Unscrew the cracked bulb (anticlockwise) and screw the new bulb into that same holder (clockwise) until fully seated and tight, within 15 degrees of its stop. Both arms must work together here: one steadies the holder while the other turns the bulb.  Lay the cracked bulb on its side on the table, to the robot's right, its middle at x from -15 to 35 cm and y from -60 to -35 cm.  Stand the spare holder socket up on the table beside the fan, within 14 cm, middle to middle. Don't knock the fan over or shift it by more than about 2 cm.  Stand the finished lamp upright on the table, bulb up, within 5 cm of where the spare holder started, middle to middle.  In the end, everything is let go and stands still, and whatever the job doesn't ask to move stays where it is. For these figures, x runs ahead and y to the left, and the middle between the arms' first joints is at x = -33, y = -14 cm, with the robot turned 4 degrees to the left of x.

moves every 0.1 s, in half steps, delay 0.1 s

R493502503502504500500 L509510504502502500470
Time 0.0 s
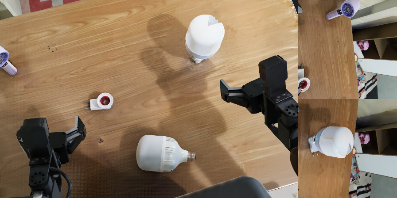C576 R554716321468559575592499540107e597710213 L444717293490558581599502510107e457711177

R489506506506508501500 L517522505502506498469
R476512508509514504500 L534544504502510498477
R468520508509520504500 L543554508506512499495
R465520503507516505500e501494482 L546560505502512498500e467474461
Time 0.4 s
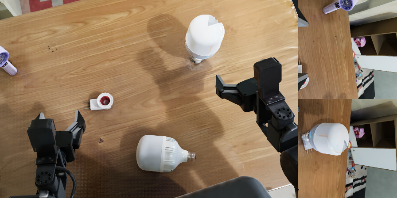C576 R551717324477552582596497529107e595710209 L450722296495553585600501505076e455708172

R464520505509516506500e514494490 L544560504502512498500e464478475
R471520511510518502500 L543558508504512499500
R462524505509518504500 L549564507502514498500
R464518509511520506500e493504505 L549560509504514499500
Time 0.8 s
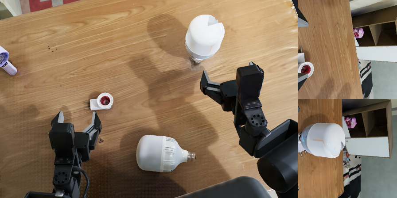C576 R546719327488543589599498514107e593709207 L459734298503550587600501496076e451705167

R464520507509516506500e501506516 L543552508504512499500
R470516508510512502500 L536542505502508498500
R477512506506512501500 L527532507504506499500
R485508503502506502500e514504523 L515518505
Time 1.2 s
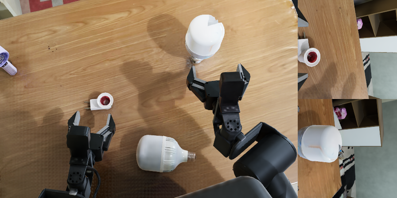C576 R540723329498537593600500503107e592710209 L466742300509546588599500490076e450705167

R486506508506508503500e520506532 L510512502500504500500
R487506514510510500500 L509508506
R480512508506510501500 L509510506502502500500
R484508507504510503500e502508531 L507508503
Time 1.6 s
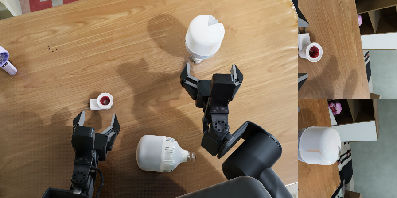C576 R538724331504533594600501495107e592711213 L468745300511546588599500488076e451705168

R486506508504508503500e515506538 L507506503502502500500
R490502508506504499500 L506504503
R489506506504504501500
R492506509504506501500e508504532
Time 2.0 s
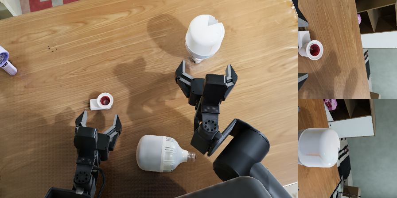C576 R536725332508530595600503490107e592713219 L469746300511546588599500487076e451706168

R492504509504506501500e517504540
R493500505
R496502501
R500502500
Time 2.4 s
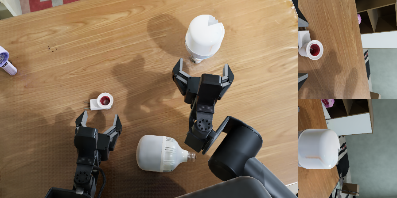C576 R535725333511528595599504488107e593713223 L469746300512545588599500487076e451706168

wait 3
R501502506 L501504506
R501504515 L502510511
R504510533500502502500 L503518525
R505514548e508502554 L505526536
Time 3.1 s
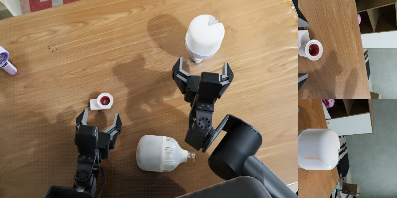C576 R535727336511529595599504488107e593713226 L469748303512546588599501487076e451707171

R507514558e512500565 L506524544
R508512565 L507524546
R503508539 L505512529
R505506536 L501506516
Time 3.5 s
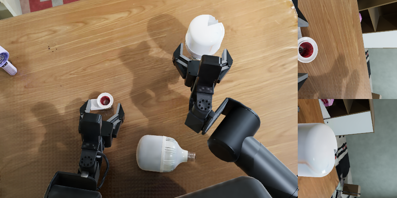C576 R537730347511529595599504487107e594713235 L470753311512545588599501487076e452710178

R503510539e505496540 L502506513e485502515
R508506532e511494539 L502504511e483500513
R504502521 L499502504
R501506516
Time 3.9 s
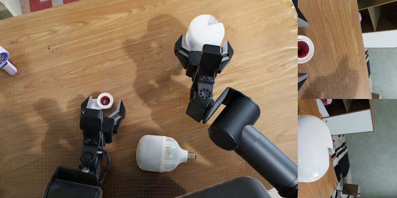C576 R538731353511529595599504487107e594713240 L471753312512545588599500487076e451711181

R500504512500500500460 L498500500500500500460
R499500504500500500460e504498511 L498500500500500500460
R500498502500500502460e505498507 L498500500500500500460
R500498500500500500460 L498500500500500500460
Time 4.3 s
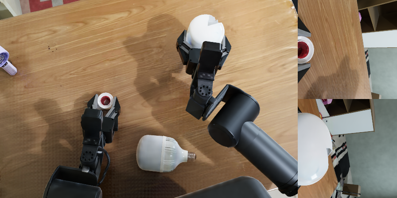C576 R538732354511529595599505487096e594713242 L471753313512545588599500486044e451711181

R500498500500500500460 L498500500500500500460
R500498500500500500460 L498500500500500500460
L498500500500500500460
R500486500 L500488500
R500474500 L500476500
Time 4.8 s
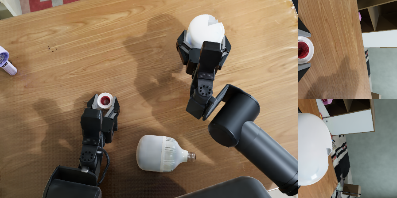C576 R537731354511530595599504487096e595713242 L471753312512545588599500486044e450711181

R502466502 L500470500
R501466504 L498470498
R502478502 L500484498
R502490502e508496510 L500496498
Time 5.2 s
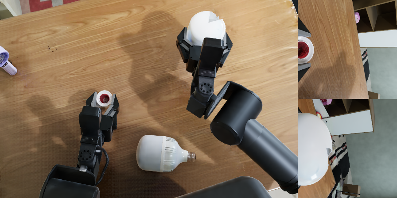C576 R537726354511529595599505487096e595712243 L471747313512545589599500486044e450711180

Re508496510
hold
hold
hold
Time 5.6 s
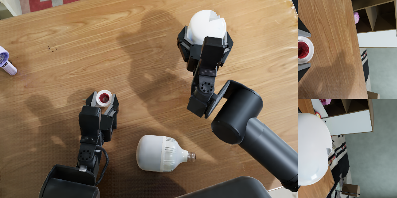C576 R537726354511529595599505487096e596712244 L471747312512545588599500486044e450711180

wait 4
R487500495500498500490 L485500501500498500490
R473500491500494500490 L469500502500494500490
R450500484500490500490 L445500502500490500490
R437500480500486500490 L430502503498486500490
R435500479500486500490 L430502503500486500490
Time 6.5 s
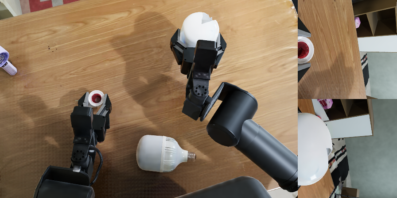C576 R529726351505529596600505493096e594712245 L461747313507545589600500493044e449710180

R438500482500488500490 L430500503500486500490
R433500479500486500490 L426502502500486500490
R431500479500486500490e486498520 L422502503500486500490
R454502485500490500490e496496522 L449500502500490500490
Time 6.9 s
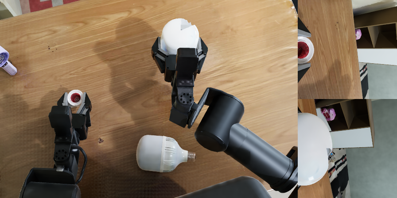C576 R516726347496530595600504502096e590713246 L447748313498546589600500502044e448710180

R454498487502490500490 L448498504500490500490
R442500483500488500490 L436498506500488500490
R427500476500484502490 L421498507502486500490
R454498485500490500490 L450498505502490500490
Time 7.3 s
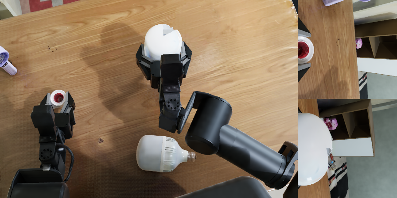C576 R505726343488529595599505511096e587713249 L435748313491546588599500510044e447710180

R461502489500492500490 L450498505502490500490
R454504487500490500490e487496524 L436498506500488500490
R443506481500488500490e485494526 L421496507500486500490
R465500491502494498490 L450494507502492500490
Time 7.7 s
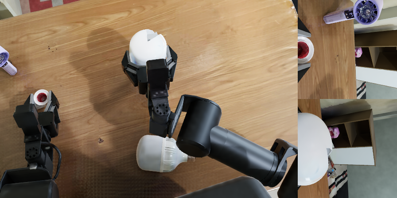C576 R496727340482529594598504517096e584712251 L423748314484546587598500518044e446710182

R481508494500496500490 L455498503502492500490
R489514496 L450502505500490500490
R489514496e501496515 L450500505500490500490
R489512496e502494519 L460498505502492500490e486498510
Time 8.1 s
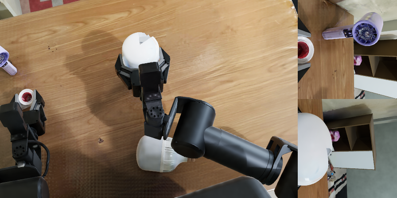C576 R493730339481530594598505519096e583712253 L414749314479546586597500524044e445710184

R492506500 L471500503e487498506
R496506499 L479506504
R498506500 L485510505500498500490
R496504497 L485508503
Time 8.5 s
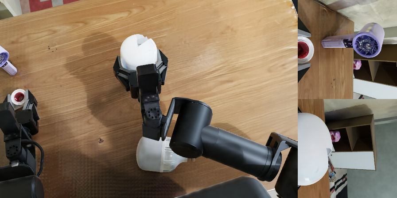C576 R492731340481529594598504519096e583711256 L410751314476546586596501526044e444710185

R496504497e507494516 L487506504502498500490
R496504497e509492518 L489506504
L493504503
L497504504
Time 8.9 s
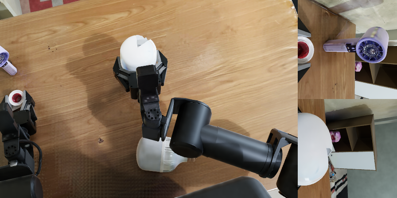C576 R492732339481529594598504519096e583711257 L408752314475546585596501527044e444710186

L499508504
L501506504
Re506496511 L501500504500498498529
Re506496511 L499500504500498498529
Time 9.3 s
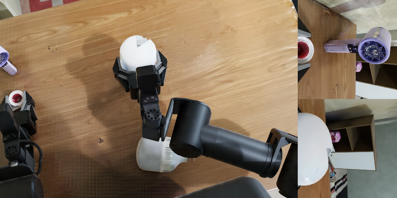C576 R492732339481529594598505519096e584710258 L408754314475546585596501528047e444710186

L500498502500500500524
L498498502502500500507
L500498502
hold
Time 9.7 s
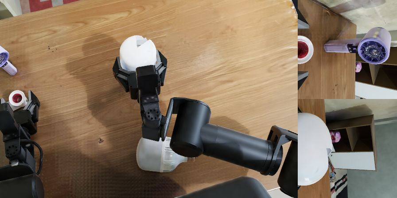C576 R492732339480529594598504519096e584710259 L408753315475545586596500528071e444711186

hold
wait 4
L502488492
L505478485
L517462473500502500500
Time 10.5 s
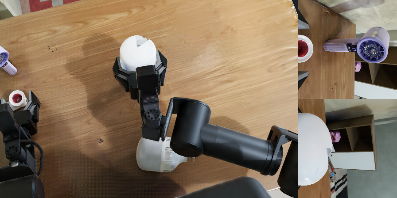C576 R492732339480529594598504519096e584710259 L409751314475545586596500528071e445710184

L529450465500506500500
L549464479500510502500
L564482498500514502500
L562492506500514500500
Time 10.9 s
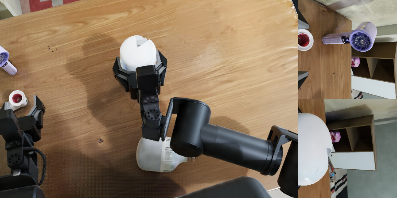C576 R492732339480529594598504519096e584710259 L419744310481545587598500521071e445709179

L559496509502514500500
L566500515500514500500
L572500518500516498500
L542494512502510500500
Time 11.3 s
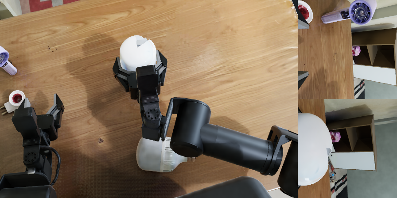C576 R492732339480529594598504519096e584710259 L432744312490545589599499511071e445709179

L542494512502510500500
L560496518502516500500
L572496520502518500500
L570498518504522501500
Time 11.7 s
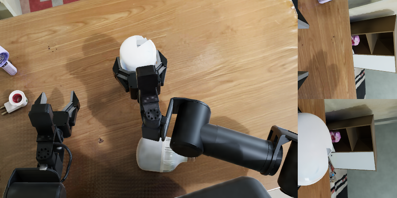C576 R492732339480529594598504519096e584710259 L443744315499544590600500502071e445709181

L573502514504526499500
L553504510502520500500
L555506509502524500500
L564506508502530500500
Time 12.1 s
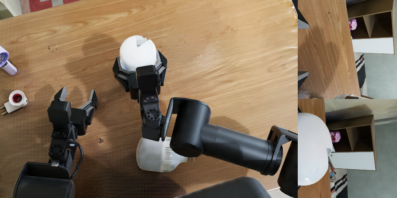C576 R492732339480529594598504519096e584710259 L457745317515542590599499484071e443709183

L546508505502522500500
L548506507502522500500
L562510508502528500500
L546504507504522501500
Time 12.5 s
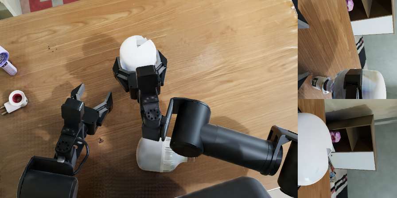C576 R492732339480529594598504519096e584710259 L469747318533540585594499465071e440709187

L541508508502522500491
L547510511502524500491
L540508512504522501494
L533508510502518500500
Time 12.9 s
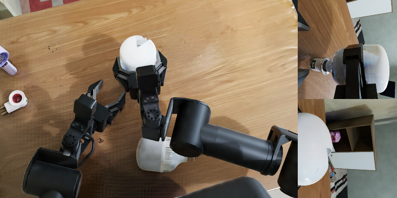C576 R492732339480529594598504519096e584710259 L479749319546539580587499450063e438709192

L524510511502514500500
L520506510502512500500
L517506507500510500500
L515502509502510500500
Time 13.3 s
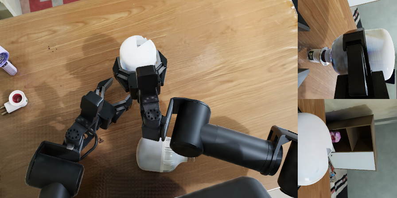C576 R492732339480529594598504519096e584710259 L484751321554538575581499442063e438710197

L511502508502508500500
L511502506500506500500
L511502506500506500500
L511504506502506500500
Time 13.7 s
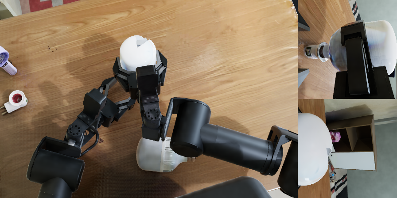C576 R492732339480529594598504519096e584710259 L486752321558538572578500438063e438710199

L507502505
L504500503
L499498504
L499498504
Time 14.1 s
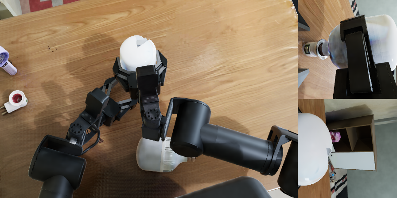C576 R492732339480529594598504519096e584710259 L487752322559538572577500436063e438710201

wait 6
L503502505
L506506509
L517514519
L525520529
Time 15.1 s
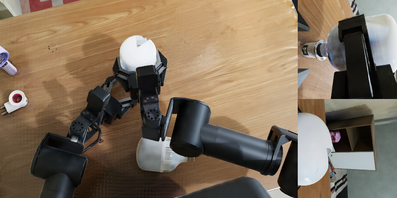C576 R492732339480529594598504519096e584710259 L489754324559538572577500437063e440711203

Re506494513 L530518536
Re507494516 L527518538
L519512528
L513508517
